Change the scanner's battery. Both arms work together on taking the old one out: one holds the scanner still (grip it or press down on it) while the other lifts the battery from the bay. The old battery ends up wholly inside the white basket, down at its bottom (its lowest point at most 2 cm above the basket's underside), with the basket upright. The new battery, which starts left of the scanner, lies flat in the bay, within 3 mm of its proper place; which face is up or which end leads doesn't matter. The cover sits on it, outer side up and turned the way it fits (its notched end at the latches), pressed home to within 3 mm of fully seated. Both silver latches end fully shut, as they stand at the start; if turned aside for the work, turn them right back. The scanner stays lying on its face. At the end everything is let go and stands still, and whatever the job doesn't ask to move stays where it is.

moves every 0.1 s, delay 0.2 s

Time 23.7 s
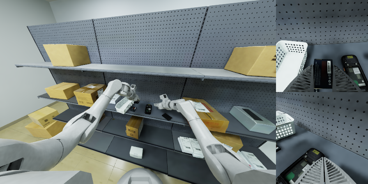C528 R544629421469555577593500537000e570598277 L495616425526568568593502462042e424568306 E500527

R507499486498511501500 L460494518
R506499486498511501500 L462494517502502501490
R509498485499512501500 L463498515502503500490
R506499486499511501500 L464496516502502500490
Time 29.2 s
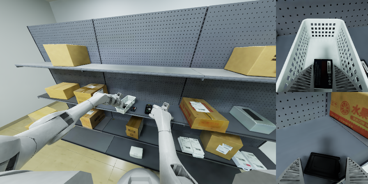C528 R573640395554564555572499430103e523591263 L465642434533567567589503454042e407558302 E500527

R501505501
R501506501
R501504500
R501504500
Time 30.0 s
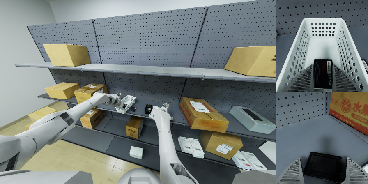C528 R573642395554564555572500430103e524592263 L465642434533567567589503454042e408559302 E500527

R500502499
R500502499e504503501
R500502499e504503501
hold
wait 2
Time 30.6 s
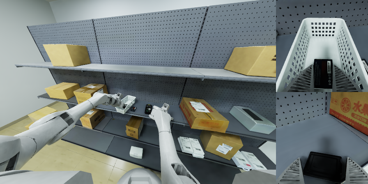C528 R573643395554564555572500430103e525592263 L465642434533567567589503454042e408559302 E500527

hold
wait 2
R500501500500500500465 L500500500500499500516
R500501500500500500465 L500500500500499500516
R500500500499500500483 L501500499500500500512
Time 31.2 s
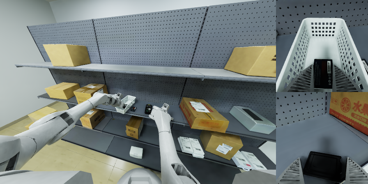C528 R573643395554564555572500430085e525592263 L465642434532567567589503454045e408559302 E500527

R500501500499500500487 L501501498
R500501500499500500487
R500501500500500500487
hold
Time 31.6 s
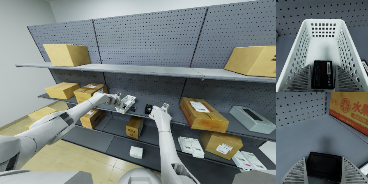C528 R573643395554564555572499430082e525592263 L465642434532567567589503454056e407559302 E500527

L499485498
L498471497
L498476498
R500495500 L497474499
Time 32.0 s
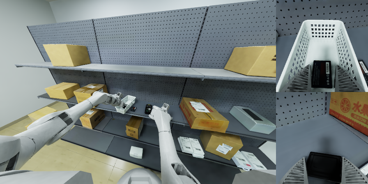C528 R573643395554564555572499430082e525592264 L465636432533567567589503454057e405557301 E500527

R500488500 L497468497
R500488500 L497473499
R499487502500497500492 L507477496
R499483503500494500500 L516474493
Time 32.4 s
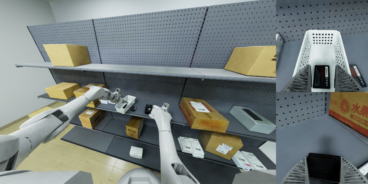C528 R573641395554564554572499430064e525592264 L464626431532567567589503454057e403555301 E500527

R499484503501494500500 L517476494
R500500500500500500500 L500500500
R500500500500500500500 L500500500
R501496501 L499498500
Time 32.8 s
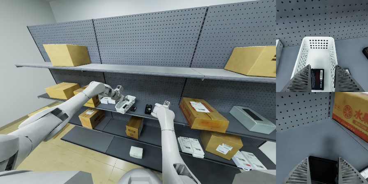C528 R573638395551565557575499434066e525592264 L469620429533567567589502454057e403554300 E500527

R502494502 L503497500
R500498501
R500498501
R500498501
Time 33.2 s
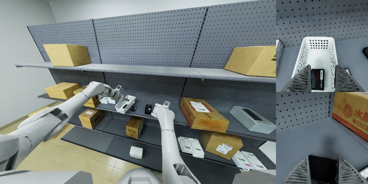C528 R573637395550565557576499435066e525593263 L468620429532567567589503454057e403554300 E500527

R500498501
R500493501500497500513 L513496494499497500500
R500488501500494500513 L526491488499495500500
R501489500500494500508 L532493486499497500500
R501496500499492500500 L533500485498496500500
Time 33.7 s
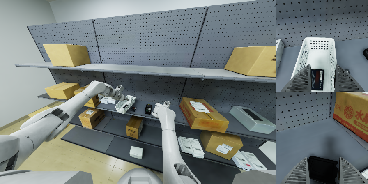C528 R572634396548565560578500438077e527593263 L472617428529567569591503459057e405557301 E500527

R501501500499488499500 L535503485499495500500
R503502499499489499500 L535505484499497500500e516512505
R504503497499489499500 L528517487498496500500e512508503
R503502499499487499500 L516523496500494500500
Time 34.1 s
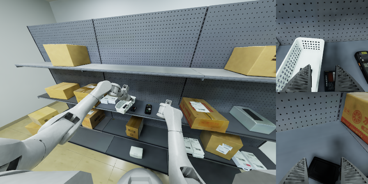C528 R571633396537565566588499452079e534597262 L486619421524569569594503465057e413565302 E500527

R505502498499489499500 L514525496499495499500
R505501498499489499500 L506532497499497500500
R502501499499489499500 L500533500500497500500
R504501499499490499500 L499532500
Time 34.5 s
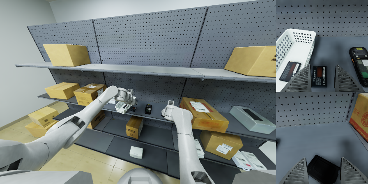C528 R571634396526566571594499466079e542601261 L490627420520569570595503470057e416569302 E500527

R503501499500494499500e526506499 L499520500
R504500499500491499500e537506499 L499508501
R505500500499485499500 L498502501
R508500500499483498500 L498501501
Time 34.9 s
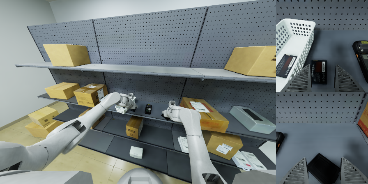C528 R570634395516566573598500479079e555603261 L490635419519569570596502471057e417571301 E500527

R506500500499483498500 L498501501
R506501500499483498500
R508500501499483498500e571483497
R508500501499483498500e572476497
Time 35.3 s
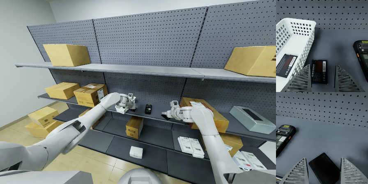C528 R569634395494567574600500509079e581601261 L490635419519569570596502471057e417571301 E500527

R512500502500483497500
R509500502500483498500
R508500502499483498500
R510502504500483498500
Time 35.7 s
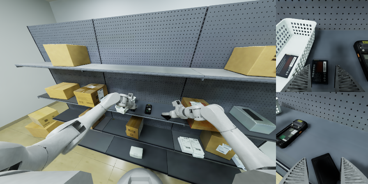C528 R569634394477568569595500531079e601592261 L490635420519569570596502471057e417571300 E500527

R511502507501483498500
R510504506501486498500
R509502508502488498500
R505504507502493499500
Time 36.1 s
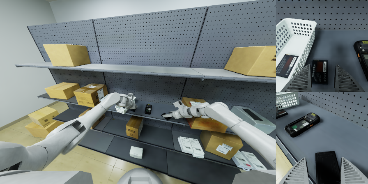C528 R570638393461570560585500553079e612583262 L490635420519569570596502471057e417571300 E500527

R505504508
R502506505
R500504504
R500503503
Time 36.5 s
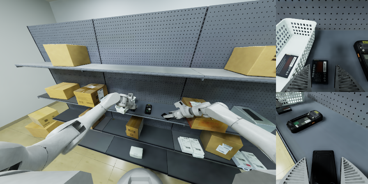C528 R571640394458569559581500558079e614581264 L490635420519569570596502471057e417571300 E500527

R501503503
R502505503
R501504502
R501503502
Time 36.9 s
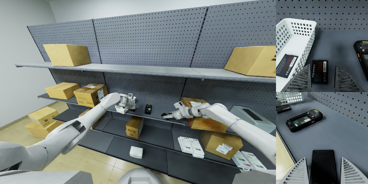C528 R571642394458569559581499558079e614581264 L490635420519569570596502471057e417571300 E500527

R501503502
R501503502
R501502502
R501501502
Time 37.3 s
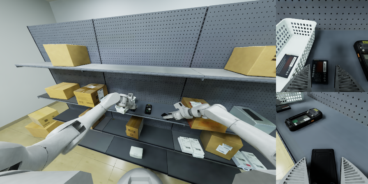C528 R571643394458569559581499558079e613582264 L490635420519569570596502471057e417571300 E500527

R501500502
R501500502
R501500502
hold
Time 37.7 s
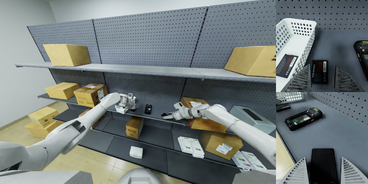C528 R571643395458569559581499558079e613582264 L490635420519569570596502471057e417571300 E500527

hold
hold
R499499500500500500465 L500506505
R499499500500500500465 L500510509
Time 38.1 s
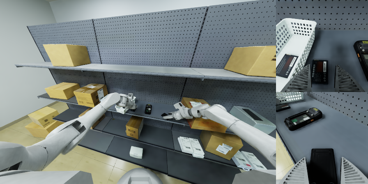C528 R571643395458569559581499559079e613582264 L490635420519569570596502471057e417571301 E500527

R499499500500500500483 L498507508500500500500
R499499500500500500489 L498504507
R500499500499500500489 L497506506500501501500
R501500500499501500489 L497506505
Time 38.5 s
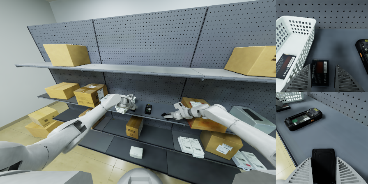C528 R570643395458569559581499559056e613582264 L490639422520569569596502471057e418571302 E500527

L497503505
L497503505
R499501498 L498502504
L498502503
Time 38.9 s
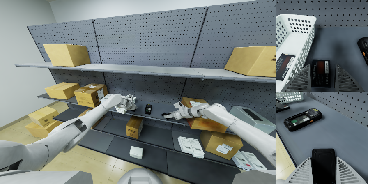C528 R571642395459569559581499558056e613582264 L489642423520570569595503470057e418570302 E500527

L499503502
L499504501
L499503501
L499502500
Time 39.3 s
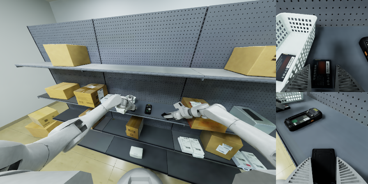C528 R571643395459569559581499558056e613582264 L489643423520569569595503470057e419570302 E500527

hold
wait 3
R500493500
R500486500
R500482501500497499490
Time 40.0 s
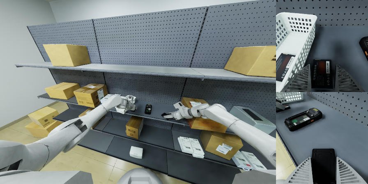C528 R570642395458569559581499558056e613581264 L489643423520569569595503470057e419570302 E500527

R499481502500493499490
R499483505501489500490
R502486508502487499490
R501489509502486499490
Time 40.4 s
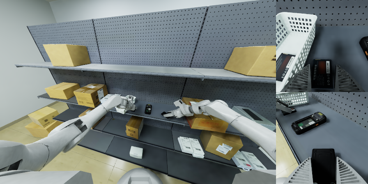C528 R568636393451570552574501567056e615578269 L489643423520569569595503470057e419570302 E500527

R500491511502485499490
R500495511502485499490
R499498512503485500490
R498502510503487500490
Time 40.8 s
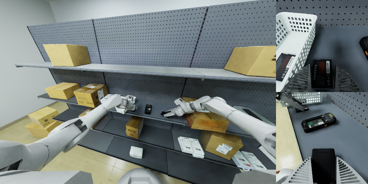C528 R568636394443570542560501580056e613575276 L489643423519569569595503470057e419570302 E500527

R498504509502490500490
R499503507501494500490
R500502506501497499490
R500505503
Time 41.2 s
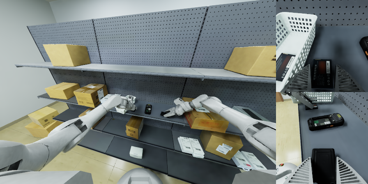C528 R567638396437569535548500588056e608574285 L489643423519569569595503470057e419570302 E500527

R500506501e503496501
R501506500e505496500
R505500504
R503502503
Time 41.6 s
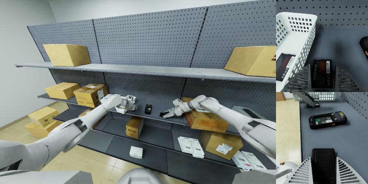C528 R567641396437570534547500588056e607574286 L489643423519569569595503470057e419570302 E500527

R501504502
R500502501
hold
hold
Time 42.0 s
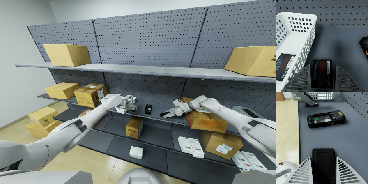C528 R567642396437570534547500588056e607574287 L489643423519569569595503470057e419570302 E500527

hold
R501500501501500500540
R501500501501500500540
R500501500500500500536
R500501500500500500514
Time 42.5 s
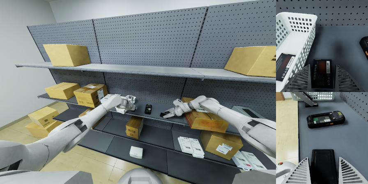C528 R567642397437569535547499588090e607574287 L489643423519569569595503470057e419570302 E500527

R500500500500500500506
R500500500
hold
hold
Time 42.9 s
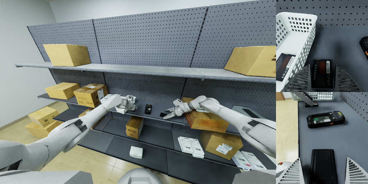C528 R567642397437569535547498588103e608573286 L489643423519569569595503470057e419570302 E500527

R500494500
R500487500
R501483500500504500500
R501483500500508500500
R502490497499514500500
R502495496498518500500
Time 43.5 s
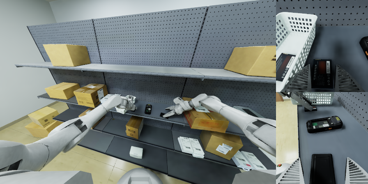C528 R567635398439569539552497586103e611573282 L489643423519569569595503470057e419570302 E500527

R502505492497519499500
R502509491497519499500
R501510491497518500500
R500510491498518500500
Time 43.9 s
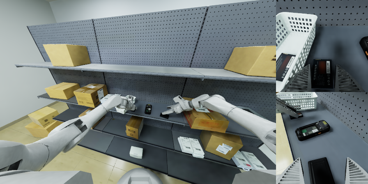C528 R567631399451568555573498568103e616574273 L489643423519569569595503470057e419570302 E500527

R498509492498519500500e494515484
R496511491498518500500e488520488
R497508494498518500500
R495507494498518501500
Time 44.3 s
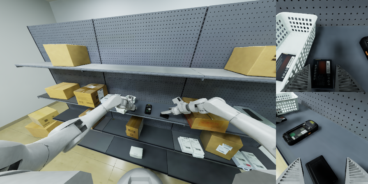C528 R568632399469568566589497545103e613580267 L489643423519569569595503470057e419570302 E500527

R494506494498518501500
R493505495499518501500
R492504496499518502500
R492503496499518502500e461521502
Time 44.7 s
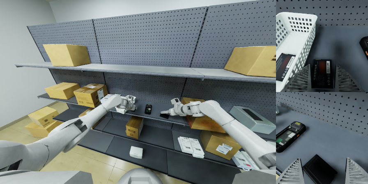C528 R569633399488569572598497519103e601590266 L489643423519569569595503470057e419570302 E500527

R492503497499518502500e462517503
R495499500500519501500
R493497502501519502500
R491497502501518502500
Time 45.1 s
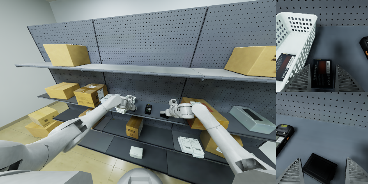C528 R570634398509570571600497491103e582599266 L489643423519569569595503470057e419570302 E500527

R494502502501519501500
R485510498499518503500e410496501
R486512497499516504500
R488512498499513503500
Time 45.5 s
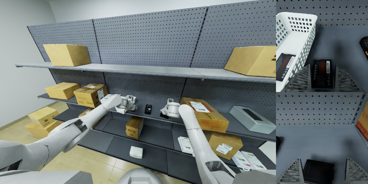C528 R570634399529568567593497463103e556601268 L489643423519569569595503470057e419570302 E500527

R495510501500508501500
R495509503
R500508503e489497498
R501506501e486496498
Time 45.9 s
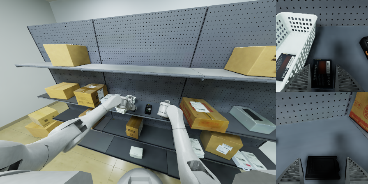C528 R568638399535569563588499452103e541599267 L489643423519569569595503470057e419570302 E500527

R496508498
R498508498
R501508499
R502505500
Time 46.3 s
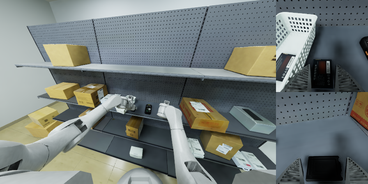C528 R567640400535569563588499452103e538598267 L489643423519569569595503470057e419570302 E500527

R502504499e493498498
R501505499e492498498
R498505498
R500503499
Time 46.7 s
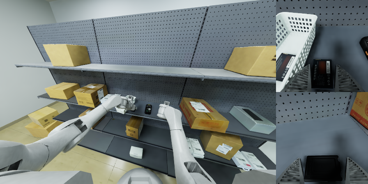C528 R568642400535569564588499452103e538598266 L489643423519569569595503470057e419570302 E500527

R501502499
R501502499
R502502499
R502502499
R501502499
hold
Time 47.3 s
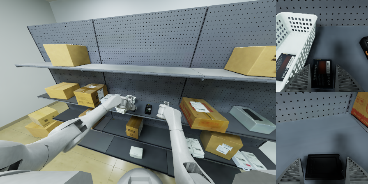C528 R568642400535569563588499452103e537598266 L489643423519569569595503470057e419570302 E500527

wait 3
R500501500500499500491
R500501499500499500491
R501500499500500500495
hold
hold
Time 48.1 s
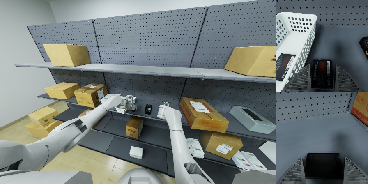C528 R568643399535569563588499453093e537598266 L489643423519569569595503470057e419570302 E500527

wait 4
R499500500500500500474
R499501500500500500474
R499501500500500500488
R499500500500500500489
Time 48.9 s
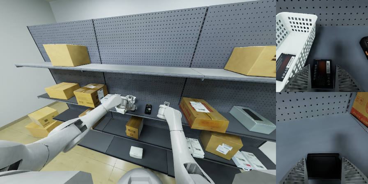C528 R568643399535569563588499453080e537598266 L489643423519569569595503470057e419570302 E500527

R499500500500500500489
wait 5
R500493501
R500486500
R500480502500496500490
R500478502500492501490
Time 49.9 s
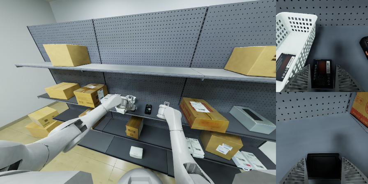C528 R568641399535569563588498452080e538598266 L489643423519569569595503470057e419570302 E500527

R501482503501486500490
R502486503501482499490
R506494500500482499490e552512503
R506498499499482499490
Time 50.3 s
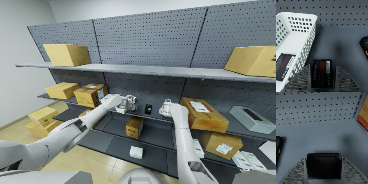C528 R566634400522569569595500469080e546599268 L489643423519569569595503470057e419570302 E500527

R511500499500482497490
R513500500500482497490
R509500500500482498490
R508499501500482498490e576483496
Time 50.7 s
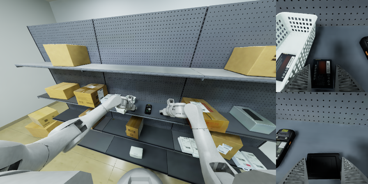C528 R565634399502569572600500497080e570601267 L489643423519569569595503470057e419570302 E500527

R507500500500482498490e577474495
R515499502501483497490
R512497503501482498490
R512497503501482498490
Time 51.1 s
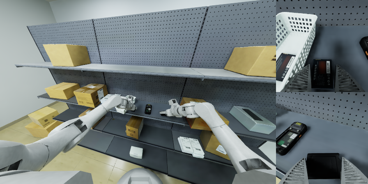C528 R564634398482569570597501524080e596594266 L489643423519569569595503470057e419570302 E500527

R512495505501482498490
R510494506501482498490
R510492507502483498490
R510491508502483499490
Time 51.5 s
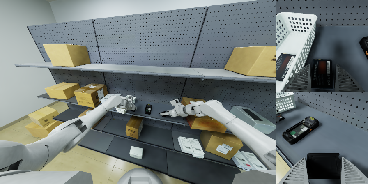C528 R565636396462570560585501553080e612581267 L489643423519569569595503470057e419570302 E500527

R508491508502482499490
R508489509503482499490
R506492509503482500490
R505497509502482500490
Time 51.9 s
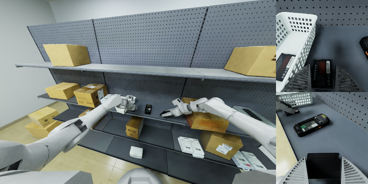C528 R566636395447570548568500573080e614575274 L489643423519569569595503470057e419570302 E500527

R503500509502484500490
R501499510502488500490
R500499508502493500490
R500499507502497500490
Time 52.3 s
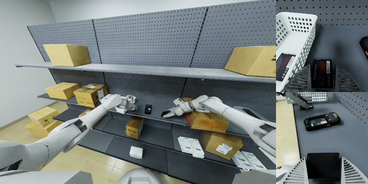C527 R568639396439570537552500585080e611573282 L489643423519569569595503470057e419570302 E500527

R501502503
R501504502
R501504501
R501504501
